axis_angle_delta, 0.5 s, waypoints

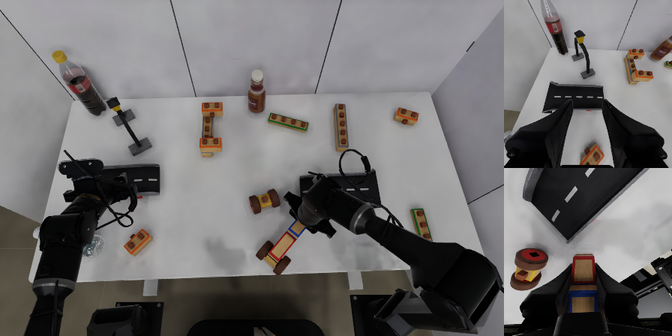R 225 -128 61, 7 1 -100, -69 -73 -5, 31. L 299 332 184, 73 6 -68, 8 -100 0, 47. Camera 2 13 852, 43 -1 -90, -2 -100 0

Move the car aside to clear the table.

right position: 1.6 5.0 2.7; rotation: -0.07 -0.21 0.98 37.2; gripper: 2.0
left position: 0.0 0.0 0.0; rotation: -0.50 0.85 0.17 0.1
